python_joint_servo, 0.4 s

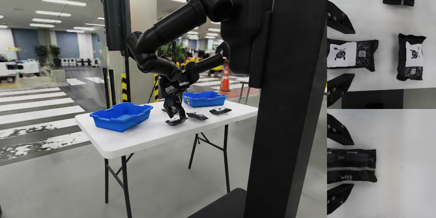R joints -60 -9 90 -58 -116 22 -52, 527 0 18, 37 1 -93, 1 -100 0, 89. L joints -44 49 -81 -116 13 56 -36, 316 112 22, 1 -28 -96, -100 -2 0, 90. Camera -535 808 403, 79 -55 -27, -57 -82 0
right.servo_j([-1.039, -0.165, 1.563, -1.011, -2.019, 0.385, -0.914])
right.gripper.move(0.089)
left.servo_j([-0.766, 0.851, -1.411, -2.026, 0.224, 0.983, -0.632])
left.gripper.move(0.090)

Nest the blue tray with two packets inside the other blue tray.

right.servo_j([-1.065, -0.218, 1.530, -1.125, -2.058, 0.398, -0.999])
left.servo_j([-0.790, 0.938, -1.314, -2.209, 0.314, 1.108, -0.636])
